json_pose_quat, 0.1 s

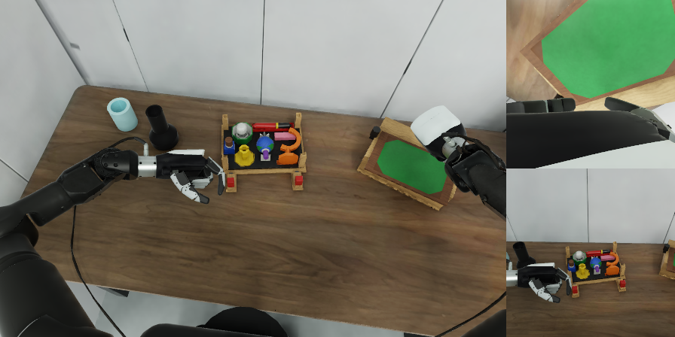R 538 -392 129, 1 -37 -93, 81 55 -21, 34, tips -57 124 170, -53 178 166, -39 119 98, -57 126 97, -77 128 95. L 341 119 139, -74 -68 0, 68 -74 -2, 22, tips 55 133 170, 51 176 162, 41 124 102, 57 127 101, 77 129 98. Camera 37 -9 846, 48 6 -88, 13 -99 0
{"right": {"position": [0.538, -0.392, 0.129], "rotation": [0.090, 0.446, 0.875, -0.164], "gripper": 0.034, "thumb": [-0.057, 0.124, 0.170], "index": [-0.053, 0.178, 0.166], "middle": [-0.039, 0.119, 0.098], "ring": [-0.057, 0.126, 0.097], "little": [-0.077, 0.128, 0.095]}, "left": {"position": [0.341, 0.119, 0.139], "rotation": [0.251, 0.658, 0.262, -0.660], "gripper": 0.022, "thumb": [0.055, 0.133, 0.170], "index": [0.051, 0.176, 0.162], "middle": [0.041, 0.124, 0.102], "ring": [0.057, 0.127, 0.101], "little": [0.077, 0.129, 0.098]}}

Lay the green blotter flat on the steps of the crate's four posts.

{"right": {"position": [0.518, -0.374, 0.128], "rotation": [0.173, 0.301, 0.911, -0.222], "gripper": 0.031}, "left": {"gripper": 0.029, "thumb": [0.055, 0.134, 0.169]}}
